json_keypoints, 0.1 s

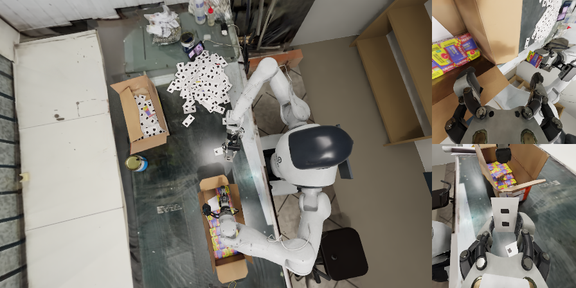R 382 -63 213, 24 89 -38, 97 -26 1, 46. L 445 146 235, 0 -68 -74, -2 -74 68, 107. Camera 475 48 1388, -2 -17 -99, -99 12 0
{"right": {"points": [352.7, -170.1, 257.7, 350.2, -54.3, 212.2, 413.7, -71.3, 212.8]}, "left": {"points": [445.4, 227.3, 323.9, 443.7, 99.6, 278.2, 445.9, 192.9, 192.7]}}

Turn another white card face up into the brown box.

{"right": {"points": [381.3, -172.4, 270.6, 388.4, -50.9, 255.9, 436.9, -64.0, 256.2]}, "left": {"points": [455.1, 210.3, 315.4, 447.1, 75.1, 304.7, 450.4, 143.5, 197.1]}}
